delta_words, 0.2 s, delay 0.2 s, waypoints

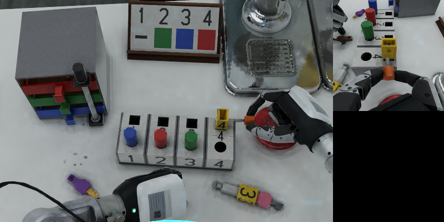R 142 755 392, -86 51 6, 8 0 100, 15, tips 11 117 166, 7 153 174, -1 112 105, -22 117 102, -41 128 102. L -35 828 253, -4 97 25, 99 1 15, 36, tips 13 108 164, 20 166 177, 17 111 102, 38 117 97, 57 126 93. Camera 843, -2 88 48, 100 3 0

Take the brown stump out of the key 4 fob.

R up 1 away 1 tipaway 0 close 15i500499500 L up 8 away 1 tipaway 0 open 8t500501500i500500500
